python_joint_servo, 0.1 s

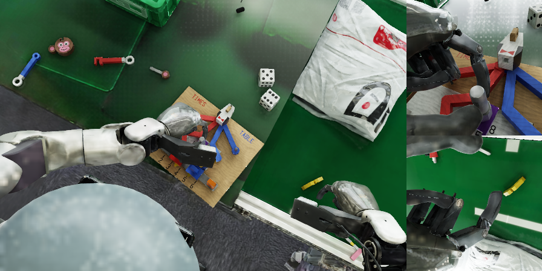R joints -31 -45 31 -97 27 49 0, 366 -287 144, -26 17 -95, 90 41 -17, 43, tips 94 93 104, 39 151 136, 15 103 70, -4 109 76, -20 104 68. L joints -35 14 -64 -76 -24 1 29, 397 48 73, 2 -43 -90, -99 11 -7, 12, tips 90 -113 94, 40 -134 130, 15 -102 70, -3 -112 70, -17 -107 70. Camera 141 -94 1157, 24 13 -96, 47 -88 0
right.servo_j([-0.533, -0.779, 0.534, -1.693, 0.467, 0.861, 0.007])
right.gripper.move(0.043)
right.move_thumb(0.094, 0.093, 0.104)
right.move_index(0.039, 0.151, 0.136)
right.move_middle(0.015, 0.103, 0.070)
right.move_ring(-0.004, 0.109, 0.076)
right.move_little(-0.020, 0.104, 0.068)
left.servo_j([-0.605, 0.239, -1.109, -1.318, -0.412, 0.017, 0.504])
left.gripper.move(0.012)
left.move_thumb(0.090, -0.113, 0.094)
left.move_index(0.040, -0.134, 0.130)
left.move_middle(0.015, -0.102, 0.070)
left.move_ring(-0.003, -0.112, 0.070)
left.move_little(-0.017, -0.107, 0.070)

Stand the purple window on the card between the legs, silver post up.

right.gripper.move(0.041)
left.servo_j([-0.601, 0.232, -1.109, -1.297, -0.418, 0.025, 0.489])
left.gripper.move(0.000)
